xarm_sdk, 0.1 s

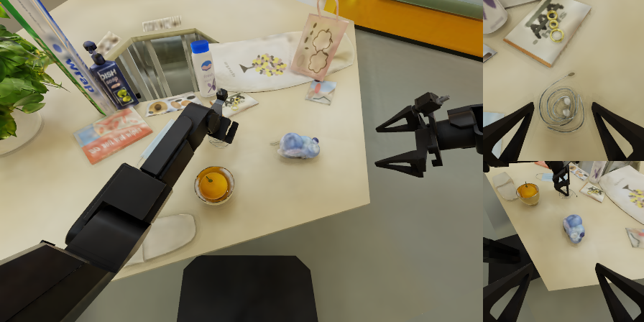R 475 -296 182, 25 67 -70, 94 -34 0, 99. L 641 96 33, 46 -21 -87, -41 -91 0, 92. Base. Camera 219 23 549, 50 0 -86, 0 -100 0
right.set_servo_cartesian([475.1, -295.8, 181.8, 179.7, -45.4, 70.3])
right.set_gripper_position(840)
left.set_servo_cartesian([641.4, 95.9, 32.9, -179.9, -30.1, -24.5])
left.set_gripper_position(781)
base.move(0.0, 0.0, 0.0)

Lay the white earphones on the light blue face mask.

right.set_servo_cartesian([475.0, -295.8, 181.8, 179.8, -45.4, 70.2])
right.set_gripper_position(850)
left.set_servo_cartesian([642.4, 99.2, 27.1, -179.7, -30.1, -24.5])
left.set_gripper_position(790)
